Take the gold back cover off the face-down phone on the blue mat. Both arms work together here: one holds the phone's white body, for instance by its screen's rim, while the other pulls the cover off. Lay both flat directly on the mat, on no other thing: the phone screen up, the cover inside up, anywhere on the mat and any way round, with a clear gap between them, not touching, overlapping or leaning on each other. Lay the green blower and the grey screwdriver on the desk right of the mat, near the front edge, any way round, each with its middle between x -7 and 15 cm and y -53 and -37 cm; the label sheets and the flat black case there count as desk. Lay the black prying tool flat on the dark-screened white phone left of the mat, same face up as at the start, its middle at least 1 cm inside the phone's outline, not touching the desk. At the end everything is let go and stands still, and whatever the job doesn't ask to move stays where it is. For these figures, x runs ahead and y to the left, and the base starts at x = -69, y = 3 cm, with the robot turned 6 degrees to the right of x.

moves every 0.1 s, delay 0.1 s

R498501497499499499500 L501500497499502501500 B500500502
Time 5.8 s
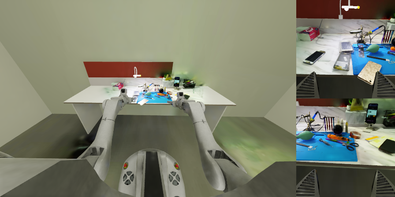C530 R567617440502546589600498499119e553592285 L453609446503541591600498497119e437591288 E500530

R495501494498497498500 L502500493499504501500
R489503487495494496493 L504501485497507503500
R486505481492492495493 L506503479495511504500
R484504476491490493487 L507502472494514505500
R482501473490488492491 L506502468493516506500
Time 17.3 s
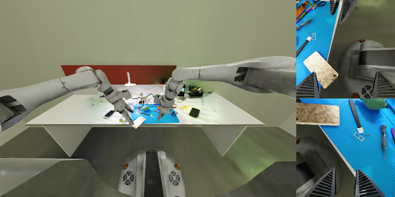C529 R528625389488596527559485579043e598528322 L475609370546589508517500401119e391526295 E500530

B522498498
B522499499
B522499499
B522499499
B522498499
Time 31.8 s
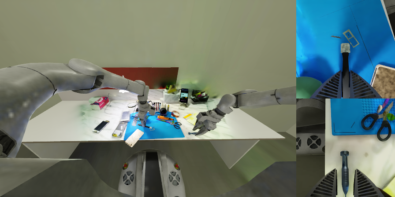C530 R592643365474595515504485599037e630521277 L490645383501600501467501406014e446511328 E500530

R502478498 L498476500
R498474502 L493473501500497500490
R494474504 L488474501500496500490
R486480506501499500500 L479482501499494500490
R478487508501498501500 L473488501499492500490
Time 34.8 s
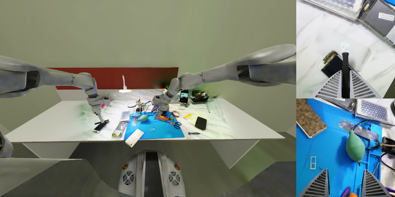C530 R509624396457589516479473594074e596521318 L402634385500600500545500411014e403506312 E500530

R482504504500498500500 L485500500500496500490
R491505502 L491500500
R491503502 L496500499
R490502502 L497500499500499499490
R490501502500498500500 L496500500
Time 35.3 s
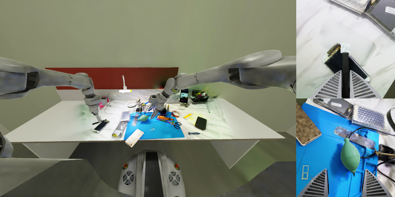C530 R502625398456588516478472593076e592524320 L397634385500600500548500412014e403506312 E500530

R493502501 L497500500
R494502501 L499499500500499500490
R495502500 L499499500
R495501500
R494501500 Le504496502
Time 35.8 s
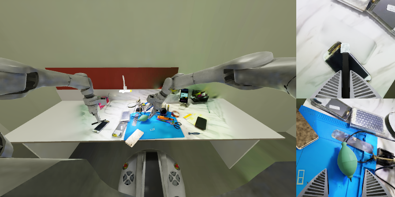C530 R499624400456588516477472593076e589525322 L396635385500600500549500413014e403507312 E500530

R494501501500499500500 Le504495503
R497502500 L503495505
R499502499
R500502498
R500502498
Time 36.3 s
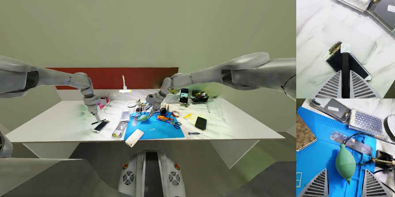C530 R497624400455588516477471593076e587526322 L395634385500600501549501413014e404506312 E500530

hold
hold
hold
hold
R497505501 L500505499
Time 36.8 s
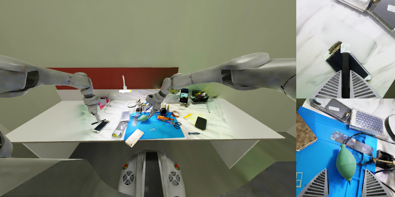C530 R497625400455588516476471593076e587526322 L395634385500600500549500413014e404506313 E500530

R495511502 L500510499
R491518503 L500516498
R490520504 L501517499
R490518504500499500500 L501515498
R493512503 L501510498
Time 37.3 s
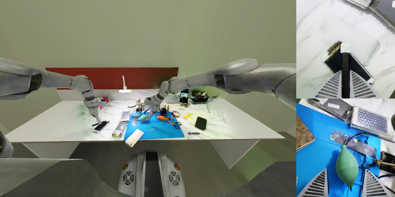C530 R494631401456588515476472593076e583530323 L395639385500600501549501413014e405508314 E500530

R494510502 L501508499
R495510502 L501507500
R496509502 L501506499
R496507502 L501505499
R497506502 L501504500
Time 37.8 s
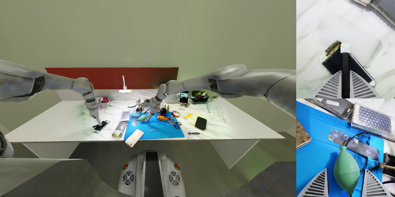C530 R491636402455588515475472593076e579535324 L395642385500600501549501413014e405510314 E500530

R497506501 L501504500
R497506502 L501504499
R497505503 L501504499
R498504502 L501503499
R500502501 L500502500
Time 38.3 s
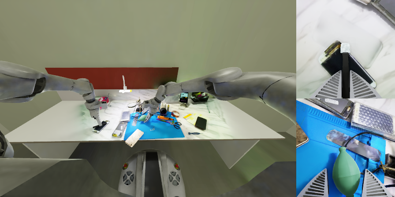C530 R489639402455588515475472593076e576537324 L395644385500600500549501413014e406511315 E500530

hold
R501500502500500500463 L501501499500499500519
R501500502500500500463 L502501499499499499519
R500500501500500500480 L500501498499500500516
R500500500500500500492
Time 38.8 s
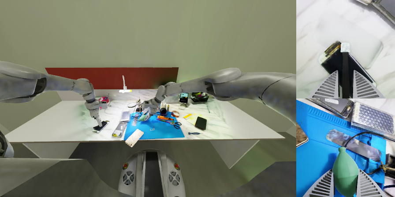C530 R489639402455588515475472593049e576537324 L396644385500600500550500413029e406511315 E500530

R500500500500500500492
R500500501500500500492 L498500501
hold
hold
hold
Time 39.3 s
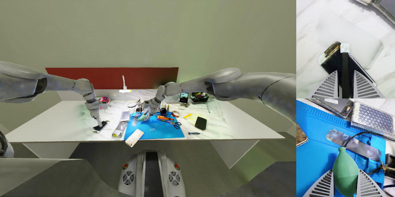C530 R489639402455588515475472593049e576537324 L396644385500600500550500413031e406511315 E500530

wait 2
R501496499 L500496500
R502493498 L500492500
R505484498 L500484500
R507477497 L501478499
R511473497 L507476498501498500500
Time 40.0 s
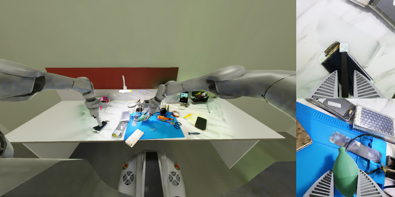C530 R489636400455588513474473592049e579534323 L396640384500600500549500413031e405509314 E500530

R515472497501502500490 L513477497501497500500
R523479498501504500490 L523484494500496499508
R529486498501505500490 L531491492500495499508
R535494498500506500490 L534496490500495499510
R537497498500506500490 L535498488500494500507
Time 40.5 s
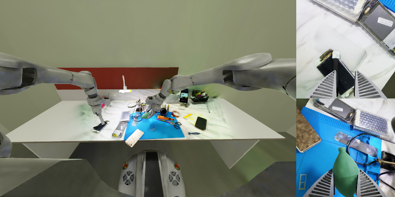C530 R498627396456588515477472593049e590526321 L406633381500600500554500416038e403503311 E500530

R539500499500506500490e531500485 L535499488500494500510
R539500499501506500490e530502484 L535499486499495500507
R540502497500507500490 L535500485499495500509
R540503496500507500490 L536501485499495500506
R540501499500506500490 L535502484499495500509
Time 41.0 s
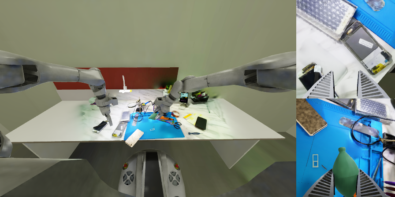C530 R515627394457588519485472595049e603525314 L423631377500600501562501422051e403502311 E500530

R540501498500506500490 L535502484499495500507
R538500498501506500490 L534503483498495500509
R537499498501506500490 L533504482498495500506
R539500498501506500490 L533504482498495500509e510502509
R540500498500506500490e520506477 L533503484498495500507e513498510
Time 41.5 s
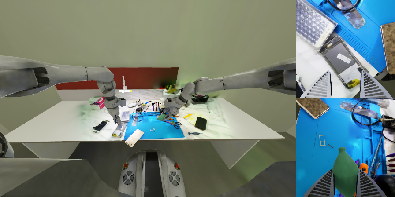C530 R533628391459588523494472596049e614524304 L441631370500600501570500428064e406505314 E500530

R538500498500506500490e519507477 L535497492501495500509
R538503494500507500490 L536497493501495500506
R538505493499506500490 L535499491500496500509e520487510
R539502496500506500490 L536498492501495500507e523482510
R538500496500506500490 L539492497502495499509
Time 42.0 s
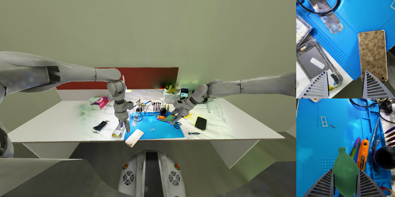C530 R551629389461588527503472596049e622526294 L457632362500600498576499435077e413504318 E500530

R537500495500506500490 L538494496502496500507
R536500496500505500490 L533497494501496500508
R536501495500505500490 L531497493500496500505
R537501496500506500490 L521498495
R538501496500506500490 L514498498501499500500
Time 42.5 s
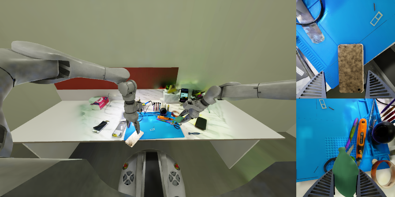C530 R569629386464588530511472595049e627527284 L473631359500600500581500441087e422499321 E500530

R524500498501504500490 L507499498
R521500498500504500490 L504499499e504493500
R521500497500503500490 L502499499e504493500
R523501497500503500490 L503497501
R515500499 L502499500
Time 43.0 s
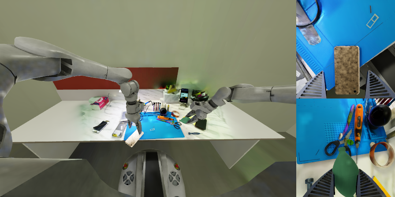C530 R581630384466588532517472595048e629528277 L475631358499600501581501442087e424497322 E500530

R512500499500502500490
R512500498500502500490
R512501498
R511501499500502500490
R509501499
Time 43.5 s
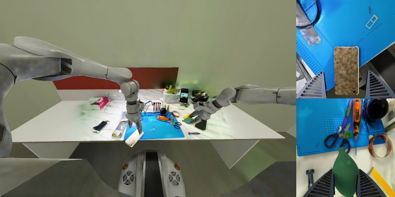C530 R587630384467588533519472594048e630529274 L476631358500600501581501442087e424497322 E500530

R508500499
R507500499500501500490
R507500499e501493498
R508501499500502500490e501492498
R503492508
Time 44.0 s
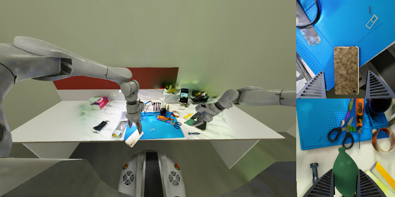C530 R590632381468589532521474594048e631529273 L476631358500600501581501442087e424497322 E500530

R500494506 Le503496500
R500498502 Le503496500
L501498502
hold
hold
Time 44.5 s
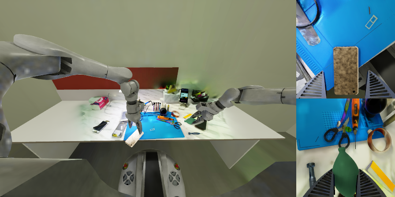C530 R591630383468588534521472594048e631527273 L476630358500600501581500442087e425496322 E500530

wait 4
R500505500 L500506500
R500510500 L500512501
R500516498 L499519501
R499518497 L499522501
R499516497 L500521500
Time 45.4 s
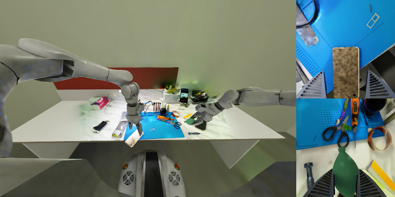C530 R591633384468588535522471593048e630528274 L476635358500600501581500442087e426498322 E500530

R499511498 L500514500
R499509498e499495506 L499512500
R499508499e499493506 L499511501
R498499506 L499511501
R498499505 L499509501
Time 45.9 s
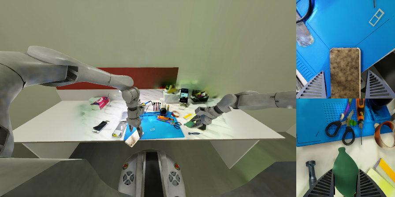C530 R591639382468589534522473594048e630527276 L477641358500600500581500442087e426502324 E500530

R499503500 L499508501
R499503499 L499507501
R499505499 L498507501
R499505499e499494505 L498507501
R499504499e499493505 L499505501
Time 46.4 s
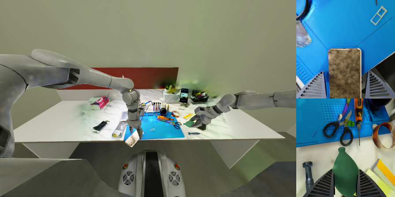C530 R591640383468588534522472593048e630527277 L477644358500600500581500442087e427504324 E500530

R499497503 L499503501
R499498502 L499502501
R499499501500499500529 L499502502500500500468
R499499501500499501529 L498501502500500500468
R500500500500500500520 L499501500500500500483
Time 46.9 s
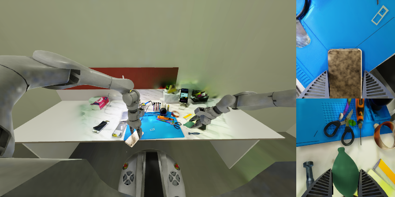C530 R591640383468588534522472593064e629525278 L477645358500600500582500442070e427505325 E500530

L499500500500500500488
L499500500500500500488
L499500500500500500488
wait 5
R501496500 L500497500
R502493499 L500493500
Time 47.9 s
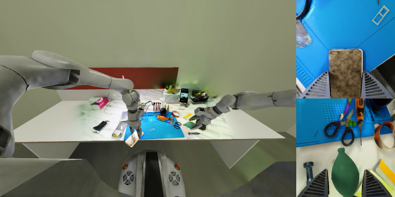C530 R591640383468588534522472593075e630525277 L476645358500600500582500442067e427505324 E500530

R502485496 L501485500
R503479495 L502478499
R500472495500499502500 L504473500501501496490
R497470494500499504500 L505470501503503494490
R488472493500498507500e502492490 L506473502506505491490
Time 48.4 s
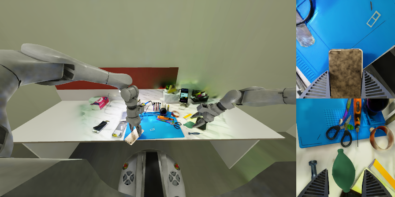C530 R592631381467588534522472594075e631524273 L477637358503600501581499441067e422501322 E500530

R480476493500497509500e501491495 L508476503507506488490
R472473499501496512500 L509479502507506485490
R467479496500495513500 L510480502508507484490
R466485491499495514505 L510480500508507484490
R466487489498495514505 L510481499507507484490
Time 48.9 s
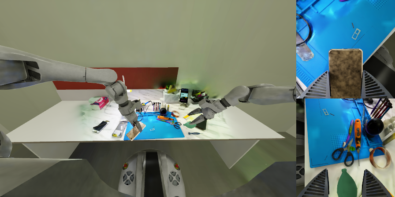C530 R580620378449580531521476595076e631522271 L481626359526596512570490429067e403500310 E500530

R467488489498495514505 L510481500508507484490e464516464
R466488489498494514500 L511481501508507484490e468517464
R466488489498494514500e497499512 L510483498507507484490
R466489489498495514500e497499513 L510482499507507484490
R466488488498495513500 L511480501508507484490
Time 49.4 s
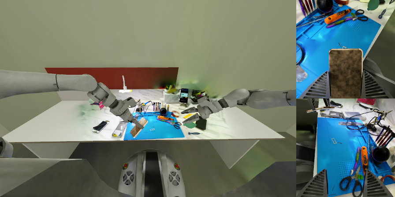C530 R563612374428565525519483597080e630524274 L486617359552583519555484418067e387506293 E500530

R466489487498494513500 L511480501508507484490
R466488489499494514506 L510480500508508484490
R466490488498494514506 L510480501508508484490
R466490487498494514505 L509481502508507484490
R466490487498495513500 L509481502508507484490
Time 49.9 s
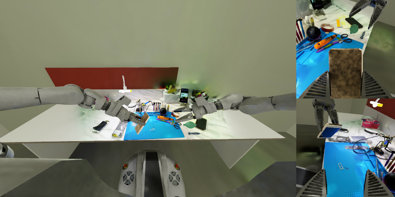C530 R547604371413546518514488598084e628528280 L491607359575563520537484409067e381512283 E500530

R466490487498495513500 L509481502508508484490
R466488487498494514500 L509481502508508484490
R466489487498494514500 L510482501508508485490
R466490486498494514500 L510482500509509485490
R467491487499495513506 L510482500508508485490
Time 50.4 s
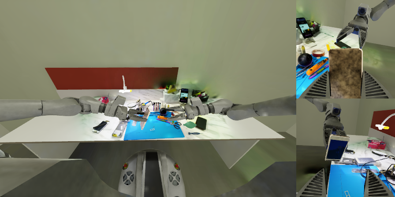C530 R530596367403524510508493599085e625535287 L496597360591538515520490403067e382518285 E500530

R471493488499495512506 L509484501507507487490
R478494491499496509500 L507488501505505490490
R482497492499497507500 L507487501505505490490
R484495494499498506500 L507487501505505490490
R486496494499498505500 L507488501504504491490
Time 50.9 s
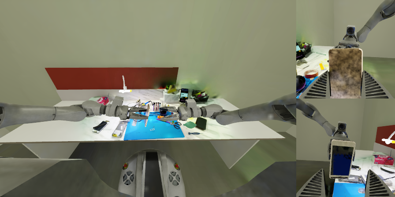C530 R519592363400508504504495600090e620543292 L499591359598518507508498400067e386525294 E500530

R489495495499498505500e495513501 L506490501503503493490
R492497496500498504500e496512500 L505491502503503494490
R496503496 L504491502503503494490
R495501497499499502500 L504491502503503494490
R494497498 L504491502503502494490
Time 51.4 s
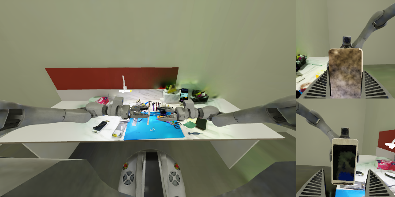C530 R515591362400502502502496600090e618546292 L501587359600507501501503400067e391530300 E500530

R496498497 L503493502502501496490
R498498498 L502494501502501496490
R499499500 L502492502502502496490
L502494502501501497490
L501496503
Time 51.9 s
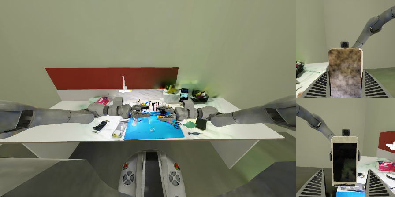C530 R514590362400501501501496600090e618547293 L502585359600501498498506400067e394533303 E500530

L500496503
L500496503
L500495502
L500495502
L500497502
L500498502
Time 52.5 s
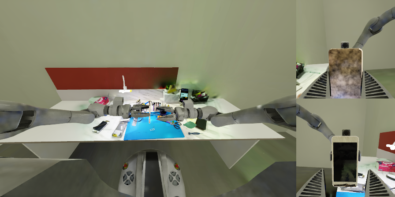C530 R514590362400501501501496600090e618547293 L502585359600500498498506400067e394534303 E500530

hold
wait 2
R495501499
R491501499
R482501497
R477502496
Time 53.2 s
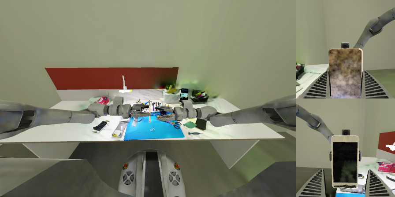C530 R512590362400500502502496600090e617547294 L502584360600500499499506400067e394534303 E500530

R478500497
R481500498
R486501499
R491501499
R495501499
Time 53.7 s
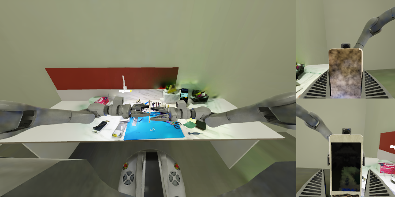C530 R503590362400500501501496600090e616547296 L502584360600500499499506400067e394534303 E500530

R498501499
R499502499500499500466
R499502499500499500466
R500501499500500500483
R500501499500500500489
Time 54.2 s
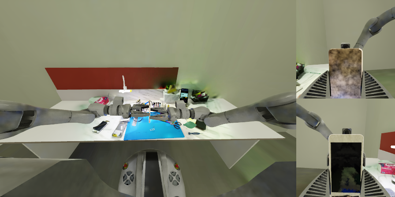C530 R502590362400500501501496600068e615547297 L502584360600500498498506400067e394534303 E500530

R500501499500500500489
R500501499500500499489
L499500500
L497500500
L492500500
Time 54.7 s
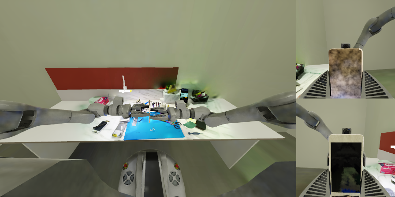C530 R502590361400500501501495600068e615547296 L502584360600500498498506400067e394534303 E500530

L489500501
L489500501
L493502500
L494502499
L493502499
